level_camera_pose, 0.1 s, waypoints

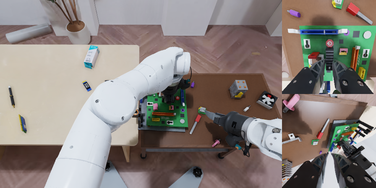R 278 680 319, -44 66 61, -87 -48 -12, 17. L 113 753 429, 1 100 1, -6 1 -100, 18. Camera 814, 0 86 51, 100 0 0
R570670330456566561413452488017 L528688357501600501494501400018

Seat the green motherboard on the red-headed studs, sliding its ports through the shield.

R570670330455566561413452488016 L528689357500600500494500400000
